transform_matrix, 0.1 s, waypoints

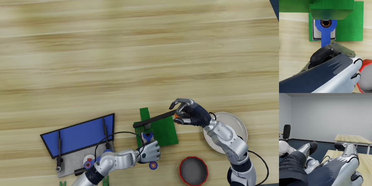R 293 -51 412, -24 94 25, 97 23 5, 28, tips 12 74 136, 13 115 135, -1 78 86, -15 79 84, -29 84 78. L 245 12 116, 29 -3 -96, 11 -99 7, 16, tips -4 85 130, -7 114 131, 4 82 83, 18 84 81, 32 88 73. Camera 71 45 1030, 43 0 -90, -5 -100 -2
right matrix: 0.009 0.971 -0.237 0.293 -0.257 0.232 0.938 -0.051 0.966 0.052 0.251 0.412; gripper: 0.028; thumb: 0.012 0.074 0.136; index: 0.013 0.115 0.135; middle: -0.001 0.078 0.086; ring: -0.015 0.079 0.084; little: -0.029 0.084 0.078
left matrix: 0.952 0.110 0.287 0.245 0.125 -0.992 -0.035 0.012 0.281 0.069 -0.957 0.116; gripper: 0.016; thumb: -0.004 0.085 0.130; index: -0.007 0.114 0.131; middle: 0.004 0.082 0.083; ring: 0.018 0.084 0.081; little: 0.032 0.088 0.073

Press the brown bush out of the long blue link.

right matrix: 0.006 0.972 -0.235 0.293 -0.254 0.228 0.940 -0.051 0.967 0.054 0.248 0.412; gripper: 0.032; thumb: 0.012 0.075 0.135; index: 0.013 0.113 0.134
left matrix: 0.947 0.118 0.299 0.250 0.133 -0.991 -0.030 0.014 0.293 0.068 -0.954 0.118; gripper: 0.000; thumb: -0.004 0.084 0.130
